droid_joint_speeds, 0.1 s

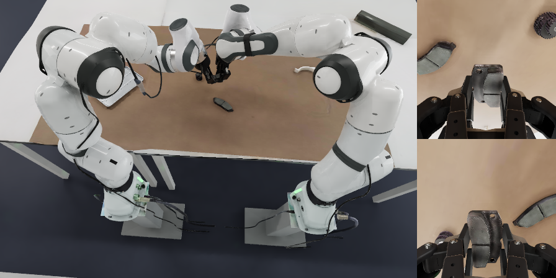R joints 20 23 18 -105 3 130 107, 500 21 86, -6 16 -99, -94 -34 0, 42. L joints -26 7 -12 -131 -26 154 -121, 486 58 87, 13 -35 -93, 94 33 0, 40. Camera -285 29 969, 45 2 -89, 6 -100 1

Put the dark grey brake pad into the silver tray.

[0.00, 0.00, 0.00, 0.00, -0.01, -0.01, 0.02, 0.27, 0.02, -0.01, -0.01, -0.01, -0.01, 0.00, 0.01, 1.00]
